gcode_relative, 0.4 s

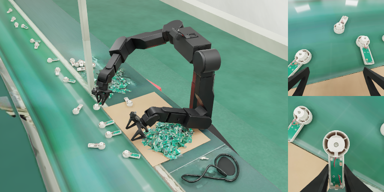R 537 -97 76, 27 22 -94, 66 -75 2, 26. L 449 226 66, 80 -2 -60, -2 -100 1, 99. Camera 823 1487 1213, -28 -78 -56, -94 34 0

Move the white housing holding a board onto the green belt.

T1 G91 G1 X26.7 Y-5.3 Z-41.5 A-0.6 B0.1 C-9.3 S19.8
